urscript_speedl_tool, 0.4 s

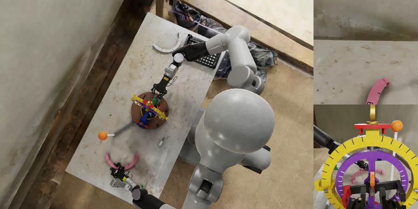R -10 1208 207, -53 -2 -85, -85 0 53, 23. L -276 1413 -218, -70 49 51, 53 -12 84, 33. Camera 1434, 0 99 13, 100 0 0

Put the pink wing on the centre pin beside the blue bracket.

speedl(in_tool([0.000, 0.000, 0.000, 0.00, 0.00, 0.00]), a=5) # right
rq_move(172) # right
speedl(in_tool([0.000, -0.001, 0.006, 0.00, 0.00, 0.01]), a=5) # left
rq_move(255) # left
